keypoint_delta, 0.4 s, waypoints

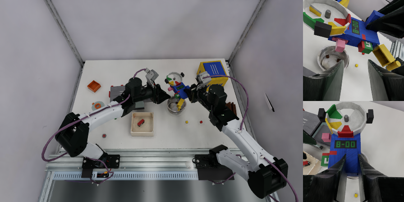R 169 702 484, -49 21 84, 87 7 49, 16. L 63 718 466, 90 17 40, 43 -42 -80, 41. Camera 966, -2 86 51, 100 2 0

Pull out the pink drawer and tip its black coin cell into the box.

R508509501528508516502504498 L494530520493435518518506472
